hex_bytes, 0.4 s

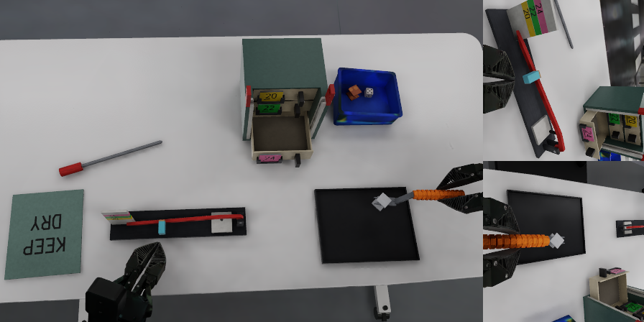R 396 748 248, -65 76 1, 2 1 100, 18. L -127 822 161, 28 50 82, 95 1 -33, 0. Camera 858, 3 92 38, 100 -4 0

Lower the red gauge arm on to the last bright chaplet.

87D7AE84B7B6818853FFF7FA802847800800800FFF
